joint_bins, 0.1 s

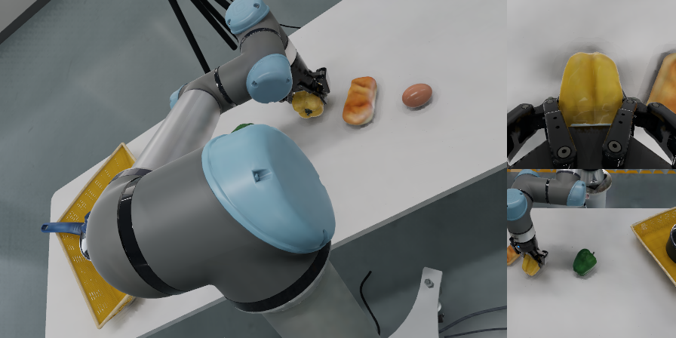R joints 115 -117 -92 -60 90 19, 638 145 33, 1 0 -100, 10 -99 0, 59. Camera 150 -250 760, 34 54 -77, 22 -84 -50

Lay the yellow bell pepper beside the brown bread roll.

128 128 128 128 128 128 59
